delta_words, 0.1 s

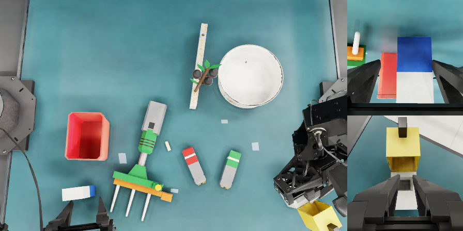R 290 642 -36, 30 74 -60, -89 0 -46, 15. L -208 742 -63, -9 68 72, -99 0 -13, 62. Camera 791, 0 98 20, 100 0 0

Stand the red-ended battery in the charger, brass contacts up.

R tipaway 0 close 1 L down 2 away 3 tipaway 1 open 1
